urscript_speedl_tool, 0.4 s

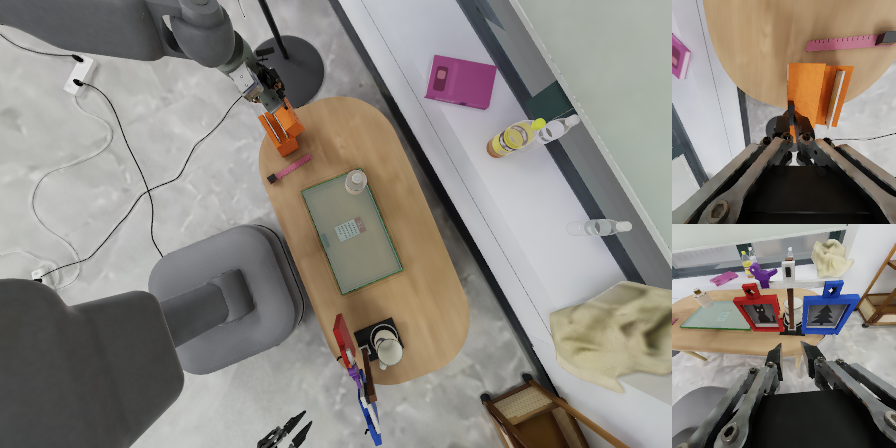R -78 629 -459, 69 57 44, 54 0 -84, 29. L -155 656 393, 24 96 14, -82 28 -50, 8. Camera 841, 0 100 6, 100 0 0

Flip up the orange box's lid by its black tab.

speedl(in_tool([0.000, 0.000, 0.000, 0.00, 0.00, 0.00]), a=5) # right
rq_move(167) # right
speedl(in_tool([0.000, -0.053, 0.033, -0.69, -0.01, 0.00]), a=5) # left
rq_move(255) # left
